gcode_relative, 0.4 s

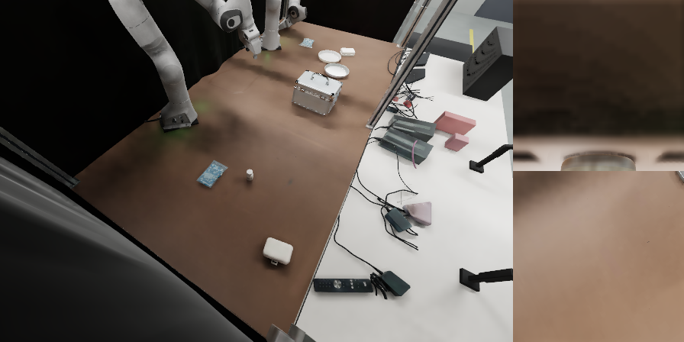R 223 -130 284, 10 19 -98, 87 -50 -1, 78. L -110 887 25, -84 -9 -53, 11 -99 0, 52. Camera 865 -1144 872, -28 48 -83, 85 52 2

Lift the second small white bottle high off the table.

T1 G91 G1 X4.9 Y22.8 Z-7.0 A1.5 B-1.2 C1.3 S78.0
T2 G91 G1 X-3.9 Y-1.0 Z-3.1 A0.0 B0.0 C0.0 S52.3
